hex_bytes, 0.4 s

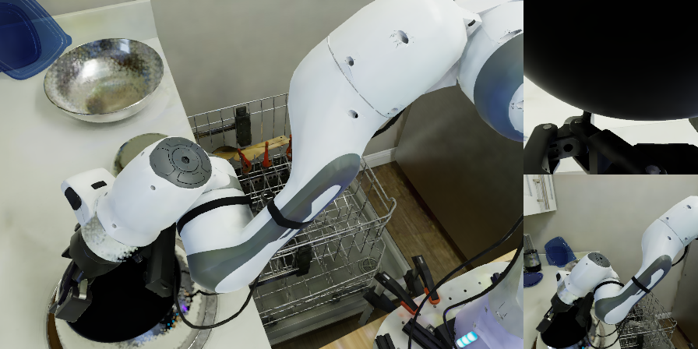R -307 660 305, -64 76 -7, 7 -3 -100, 88. Camera 759, 0 79 62, 100 0 0

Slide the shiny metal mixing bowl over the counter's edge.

9A98916966B57F7673015
